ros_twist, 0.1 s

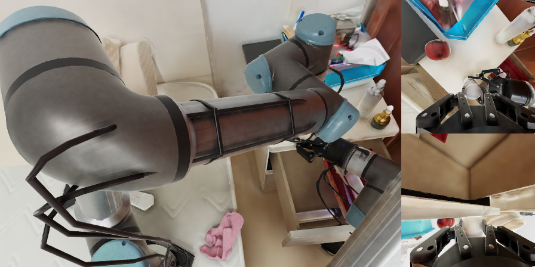R 525 -25 23, 41 88 -23, -91 42 0, 51. L 525 -24 86, -4 -7 -100, -34 -94 8, 42. Camera 66 5 752, 43 31 -85, 35 -92 -16

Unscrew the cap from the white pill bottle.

right_twist: {linear: {x: 0.000, y: 0.000, z: 0.000}, angular: {x: 0.00, y: 0.00, z: 0.00}}
right_gripper: {position: 0.012}
left_twist: {linear: {x: 0.003, y: -0.040, z: 0.021}, angular: {x: -0.58, y: 0.25, z: -0.10}}
left_gripper: {position: 0.002}
